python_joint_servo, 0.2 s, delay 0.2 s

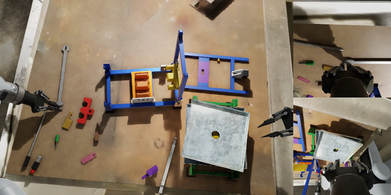R joints 43 20 -96 83 -133 -16 84, 385 -320 217, -22 61 -76, -96 -28 5, 33. L joints -19 -33 121 -46 112 38 -61, 463 460 15, 4 -55 -84, 100 7 0, 8. Camera 156 56 1149, 32 3 -95, 8 -100 0
right.servo_j([0.744, 0.344, -1.671, 1.455, -2.324, -0.272, 1.467])
right.gripper.move(0.033)
left.servo_j([-0.334, -0.584, 2.113, -0.797, 1.962, 0.667, -1.063])
left.gripper.move(0.008)

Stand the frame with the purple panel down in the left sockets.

left.servo_j([-0.290, -0.568, 2.019, -0.787, 2.015, 0.647, -1.071])
left.gripper.move(0.000)
